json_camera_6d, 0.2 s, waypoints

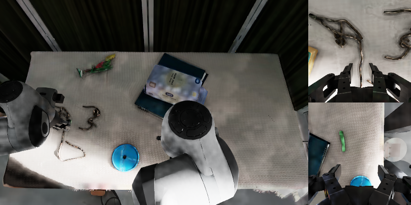R 62 146 643, 2 37 93, -6 93 -36, 70. L -364 97 834, 0 38 92, 99 10 -4, 31. Camera 857, 1 -38 -93
{"right": {"position": [0.062, 0.146, 0.643], "rotation": [0.998, 0.054, -0.039, -0.065, 0.929, -0.363], "gripper": 0.070}, "left": {"position": [-0.364, 0.097, 0.834], "rotation": [0.106, -0.918, 0.381, 0.994, 0.099, -0.038], "gripper": 0.031}}

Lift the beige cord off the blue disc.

{"right": {"position": [0.008, 0.151, 0.671], "rotation": [0.996, 0.080, -0.033, -0.087, 0.917, -0.389], "gripper": 0.070}, "left": {"position": [-0.370, 0.091, 0.826], "rotation": [0.107, -0.921, 0.376, 0.994, 0.107, -0.022], "gripper": 0.034}}
